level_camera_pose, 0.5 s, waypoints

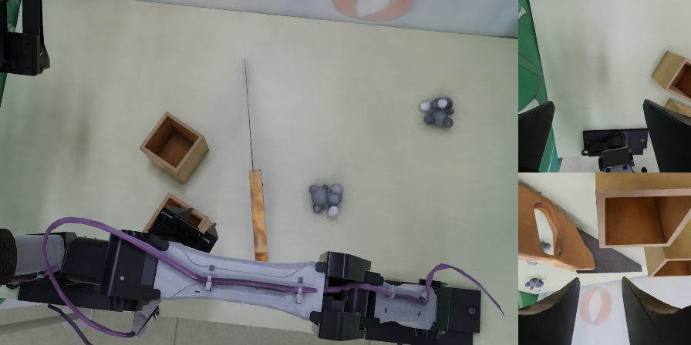R -95 830 87, 14 96 26, -85 -2 53, 40. L -337 680 304, 7 88 46, 99 -1 -13, 87. Camera 978, 0 98 20, 100 0 0
R476707272514596526415498553040 L416670326507588546599499487087

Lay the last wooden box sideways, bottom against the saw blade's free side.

R473712269517595525415501553041
